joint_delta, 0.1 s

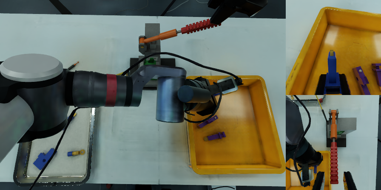R joints -114 -73 81 -95 65 -72 47, 402 -136 355, -1 30 -95, 100 1 0, 31. L joints -75 15 -81 -78 35 31 67, 291 -216 98, 19 -68 -71, -97 -26 0, 20. Camera 139 14 612, 29 0 -96, 1 -100 1

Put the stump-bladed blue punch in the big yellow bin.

R500500500500500500500501 L500500500500499500499513
